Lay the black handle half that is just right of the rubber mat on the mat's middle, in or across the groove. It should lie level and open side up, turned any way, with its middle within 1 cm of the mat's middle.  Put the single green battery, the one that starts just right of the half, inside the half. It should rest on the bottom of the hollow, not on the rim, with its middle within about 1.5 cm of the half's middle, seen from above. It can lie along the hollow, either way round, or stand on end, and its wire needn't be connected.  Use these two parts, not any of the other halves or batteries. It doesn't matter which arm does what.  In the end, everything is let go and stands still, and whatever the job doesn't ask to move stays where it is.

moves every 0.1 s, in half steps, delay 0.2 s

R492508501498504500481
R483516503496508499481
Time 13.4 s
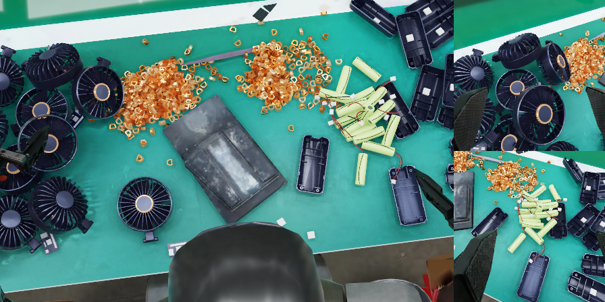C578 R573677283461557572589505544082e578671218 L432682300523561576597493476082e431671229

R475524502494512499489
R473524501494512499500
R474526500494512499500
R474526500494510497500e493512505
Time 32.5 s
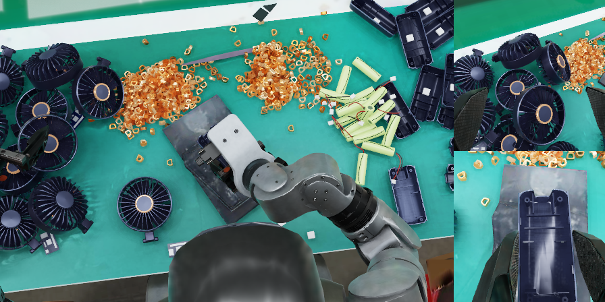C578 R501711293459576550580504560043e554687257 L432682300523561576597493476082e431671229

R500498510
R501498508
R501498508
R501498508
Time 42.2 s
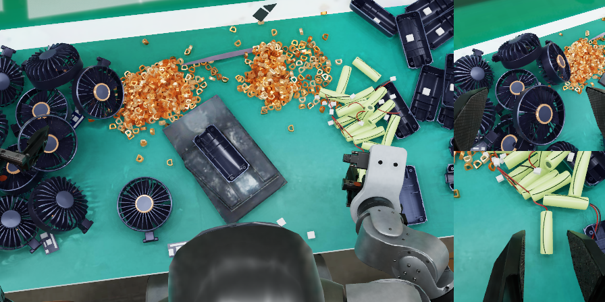C578 R554711284510575566598504480034e573677219 L432682300523561576597493476082e431671229

R505506495
R507506495
R507506495
R507506495
R507506495
R507506495
R507506495
R507504497
R507506497
R505504497
R503504496
R503504496
R503504496
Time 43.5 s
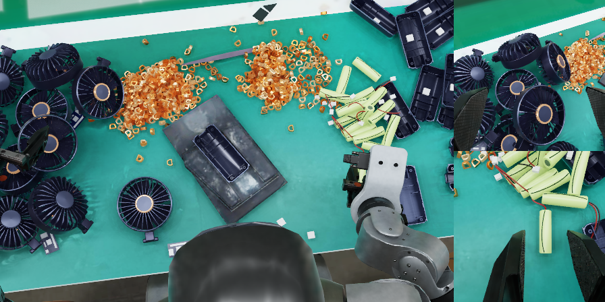C578 R555711283511575565598504480034e573677219 L432682300523561576597493476082e431671229

R505504497
R505504497
R505504497
R505502497
R505502497
R506510499
R506518501
R508524501
R506524501
R508522501
R506520501
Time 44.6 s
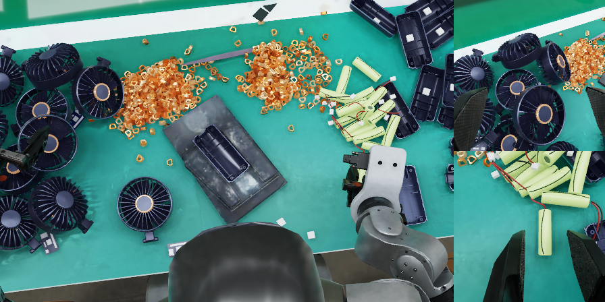C578 R555714284511575565598503480034e572678219 L432682300523561576597493476082e431671229

R504518499
R504518499
R504516499
R504516499
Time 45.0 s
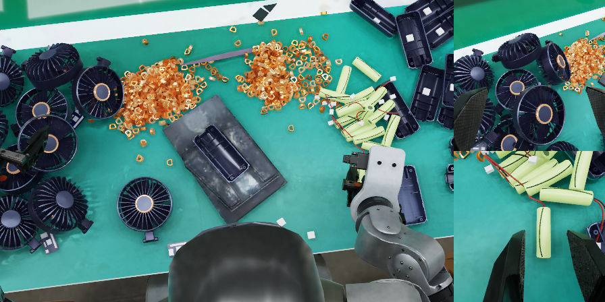C578 R556716284511575565598503480034e572678219 L432682300523561576597493476082e431671229

R502514498
R502514498
R502512498
R502514498e504496501
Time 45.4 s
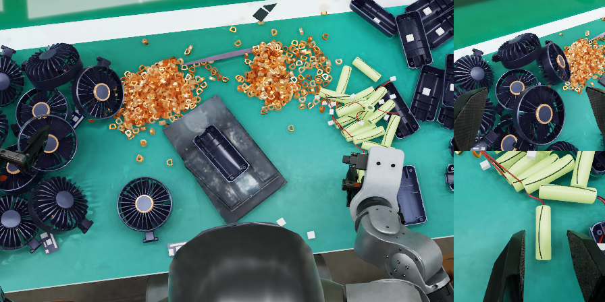C578 R556719284511576564598503480034e571678219 L432682300523561576597493476082e431671229

R502514498
R500514498
R500514498
R502512498
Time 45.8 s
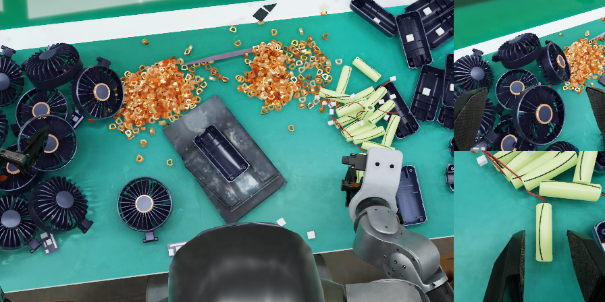C578 R556720284511576564598503479034e572678219 L432682300523561576597493476082e431671229

R502508498498500500472
R502506498498500500472
R500504498498500500485
R501504496498500500492
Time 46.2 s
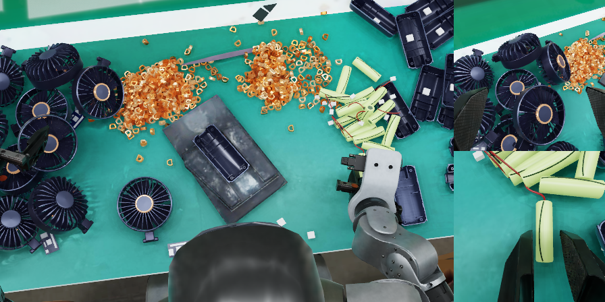C578 R556722285511576564598503479015e571678219 L432682300523561576597493476082e431671229

R501504496498500500492
R501504496498500500492
R501504496
R501504496
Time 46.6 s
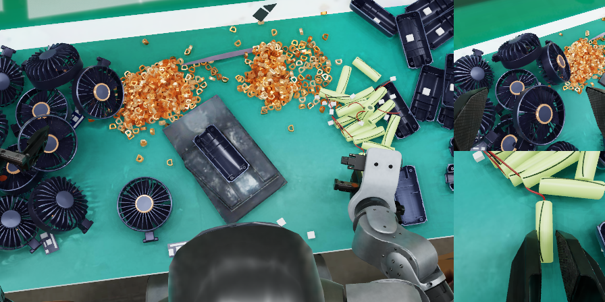C578 R556722285511576564598503479014e571678219 L432682300523561576597493476082e431671229

R501504496
R501504496
hold
R498498487
R494494477
R491492468500496500490
R492490476
R485466491502486500490
R475440502504474501490
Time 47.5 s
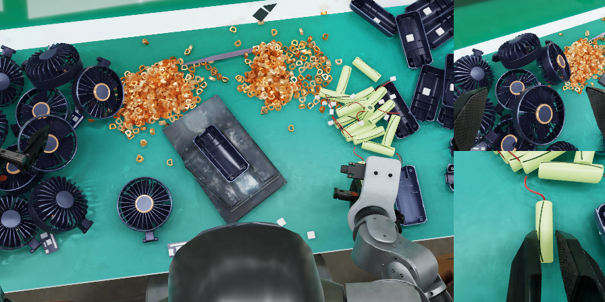C578 R556721280511577563598503480014e572677216 L432682300523561576597493476082e431671229

R469444505502472500490
R465462504502478502490
R465476504500484502490
R467478504502484500490
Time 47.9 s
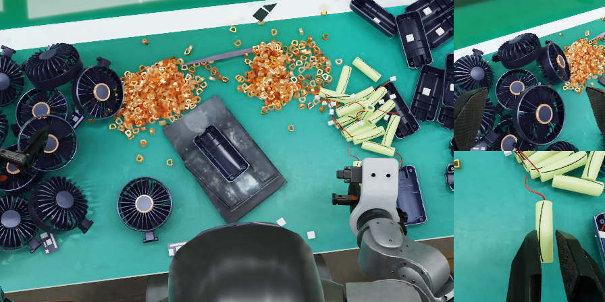C578 R553714280503576565600502493014e575673217 L432682300523561576597493476082e431671229

R467480502500484500490
R471484501500486500490
R469490503500486502490
R467494502500486502490e507502528
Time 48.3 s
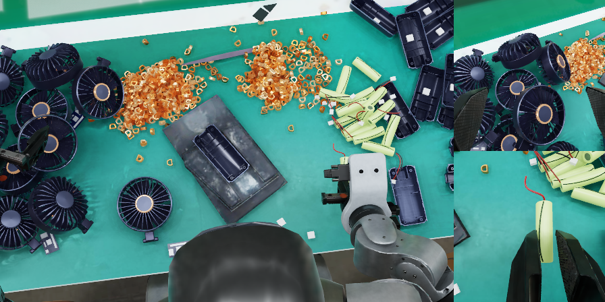C578 R548711281498576565600502502014e576674221 L432682300523561576597493476082e431671229

R465496504500486500490e504506533
R463496504498486500490
R461498503498488502490
R463500502498486502490
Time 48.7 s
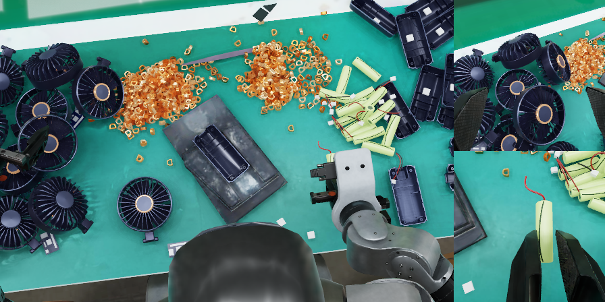C578 R542709283492575566599502511014e577675226 L432682300523561576597493476082e431671229

R467502500498488502490
R467500502498488500490
R465500502498488502490
R465500502498486502490
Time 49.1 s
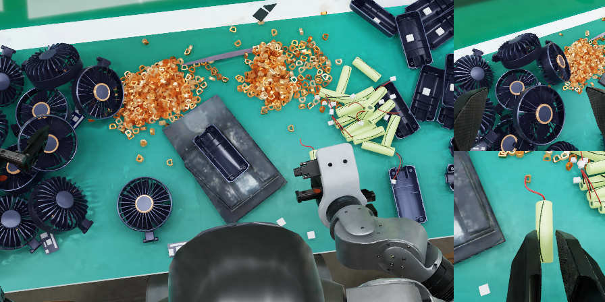C578 R536709284487575565598502518014e576678231 L432682300523561576597493476082e431671229

R465502502498486500490
R465500504498486500490
R463500502498486500490
R469502501498488500490
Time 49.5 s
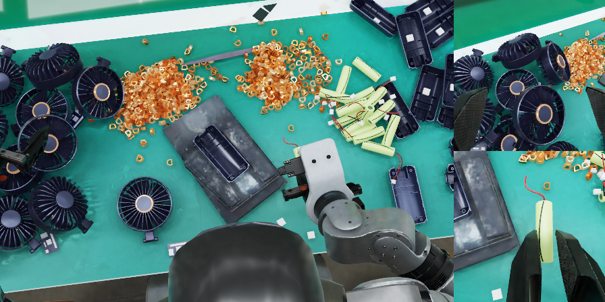C578 R531709285482575563597502525014e574680236 L432682300523561576597493476082e431671229

R467500500498488502490
R467500502498488502490
R465498504500486502490
R465500504498486500490
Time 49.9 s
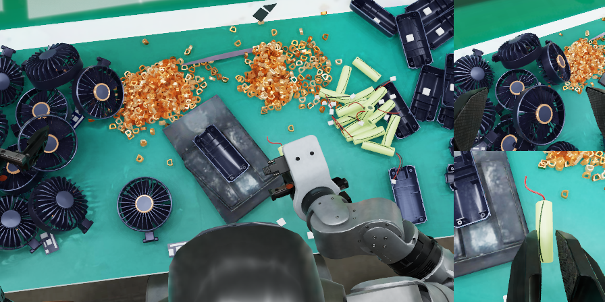C578 R526709286477575562595502532014e571682241 L432682300523561576597493476082e431671229

R464498506500486500490
R462498506498486500490
R469500503498488500490
R467500502498486500490
